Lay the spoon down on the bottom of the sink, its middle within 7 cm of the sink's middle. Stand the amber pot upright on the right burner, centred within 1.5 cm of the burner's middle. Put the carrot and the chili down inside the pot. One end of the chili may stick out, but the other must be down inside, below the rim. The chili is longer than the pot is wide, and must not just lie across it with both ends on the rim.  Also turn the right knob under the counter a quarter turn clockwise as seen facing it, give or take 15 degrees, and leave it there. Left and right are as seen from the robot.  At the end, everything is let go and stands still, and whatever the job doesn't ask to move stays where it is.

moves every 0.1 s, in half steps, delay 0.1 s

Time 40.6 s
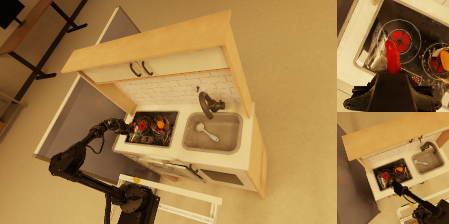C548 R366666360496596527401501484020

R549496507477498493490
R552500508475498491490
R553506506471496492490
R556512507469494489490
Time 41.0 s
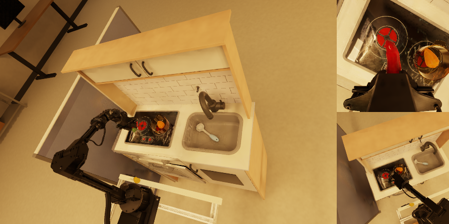C548 R374661362500599514402503480020

R559514507469496489490
R558516506467494490490
R561518506466494489490
R563518506466494489490
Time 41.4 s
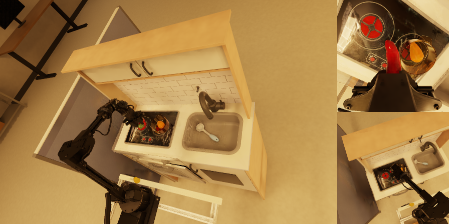C548 R384661364507600494404506473020

R563520506464494490490
R565522505463494488490
R562530505464494490490
R554534504468496492490
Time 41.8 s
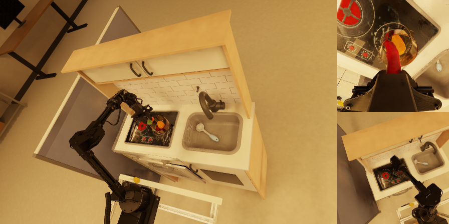C548 R395661365517595473406507465020

R545534503474496493490
R533536500482496496490
R523536497486498498490
R519534498489500499490
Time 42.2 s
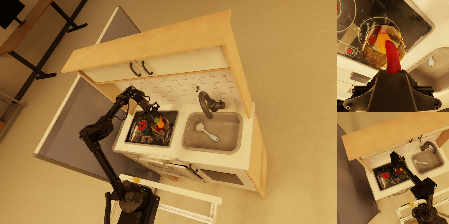C548 R401665367522590462408506461020

R516530498492500499490
R518528496492500499490
R515524496492500499490
R512526496494500499490
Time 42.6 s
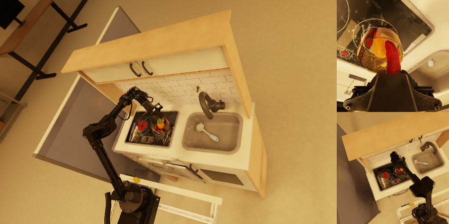C548 R403668367523588459408506461020

R508528494
R509524495
R509520493494500499523
R509520495494500499523
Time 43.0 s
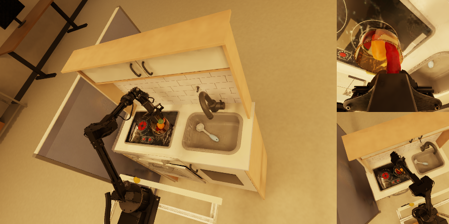C548 R403669367524588459408506461023

R509520495496502501515
R508518494
R508518494
R508516494
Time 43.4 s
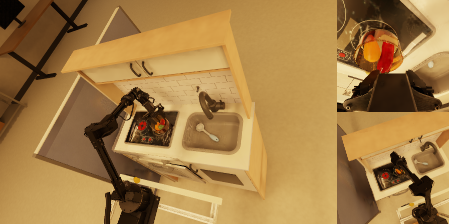C548 R403669367524588458408506460041

R508518494
R506512495
R505508496
R502504499
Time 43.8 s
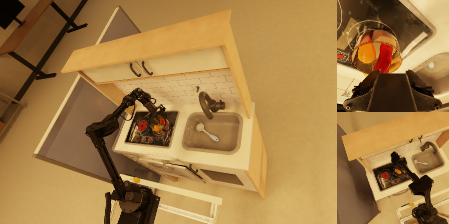C548 R404671367523587457408505461041

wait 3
R499486498
R499472498
R493464485507506499500
R487460470512514503500
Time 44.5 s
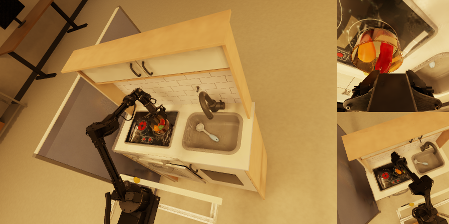C548 R404671366523587455408504461041

R483466462518518504500
R484476460524520501500
R483488455522522503460
R483492455521522504460
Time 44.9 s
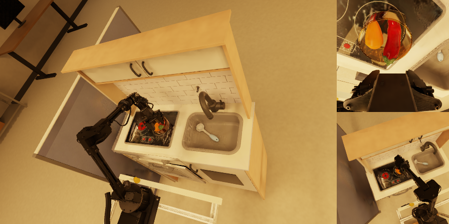C548 R402668358518590462405506470034

R481492456521522504473
R483494455524522504493
R483494455524522504500
R481494454522524503500
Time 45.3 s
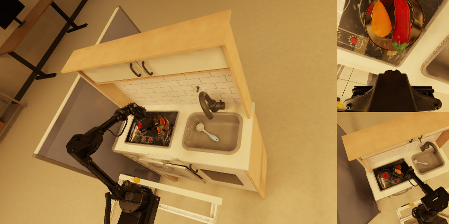C548 R399669349511595471402507483000

R481494454524524501500
R480496452524524504500
R482496451524524504500
R482496451525524503500
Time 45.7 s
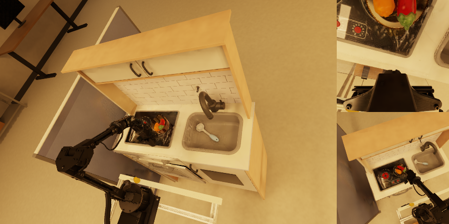C548 R396670338506598483400506498000

R480498449525524503500
R482498451525526503500
R483504452525524503500
R484508457527522505500
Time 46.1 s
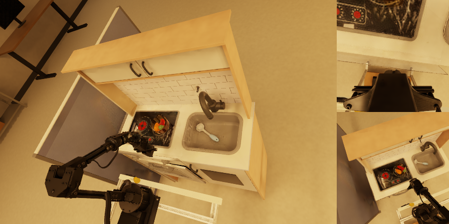C548 R392672328503600497401503514000

R487516464524520501500
R490520475523516500500
R492526481518512501500
R495528484513510500500
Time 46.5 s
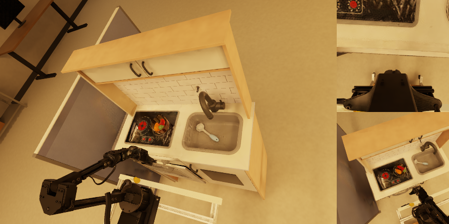C548 R390676321503599512403500524000

R497526490510508500500
R496526495510506500500
R496528495507504499500
R497528492506504501500
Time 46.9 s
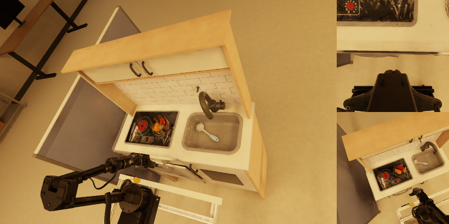C548 R390681321505597523404499527000

R498526494506504501500
R499524493504502499500
R498524494504502499500
R498524494503500500500
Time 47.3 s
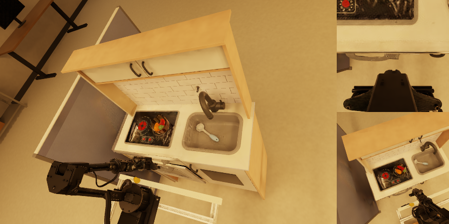C548 R391686321507595529404499528000

R495524494504500502500
R497522492503502500500
R498524494503504500500
R500524500504504499500
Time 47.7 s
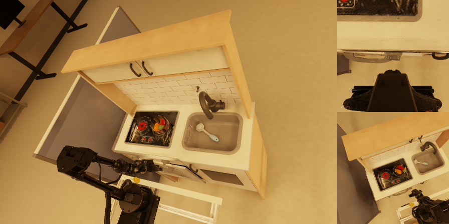C548 R390690321507594534404498526000

R499516496
R502512499
R503510508502502499500
R503510510
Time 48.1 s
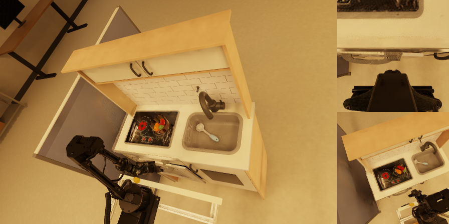C548 R390693321508594534404498527000

R504510512503502500500
R504508512
R502508506
R503508508
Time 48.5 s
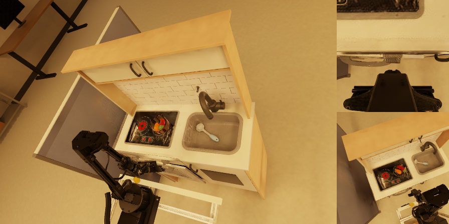C548 R391695322508593535404498528000

R502506506
R502502503
R501500504
hold
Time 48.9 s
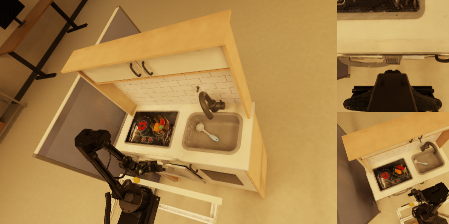C548 R391696322508593535404498528000

hold
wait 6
R500502503
R501504507
R504510512497500500500
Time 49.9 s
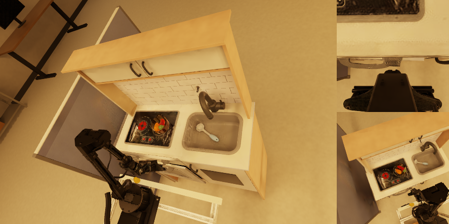C548 R391696323509593536404498528000

R507514515
R515514509498506501500
R520512502500512500500
R518510501502512499500
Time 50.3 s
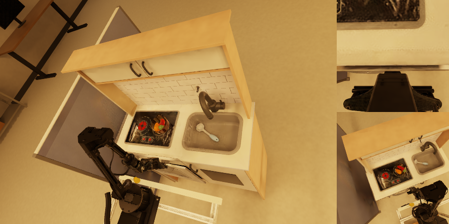C548 R393698326509593536405498530000

R513514500500510500500
R508516501500506500500
R510514503500506500500
R510512503
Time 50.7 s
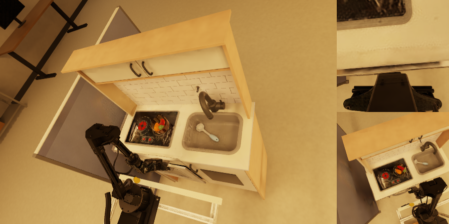C548 R395700325511593534407498536000

R508510504
R507510505502502499500
R507506505
R504502505
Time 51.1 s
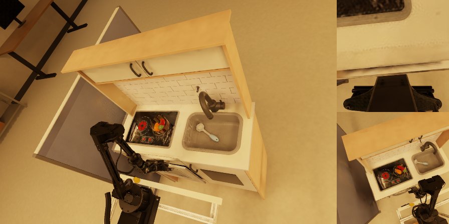C548 R395702325511594533407498537000

R504498505
R504498505
R505500506
R505500506
R504500505
R504498505
R502500503
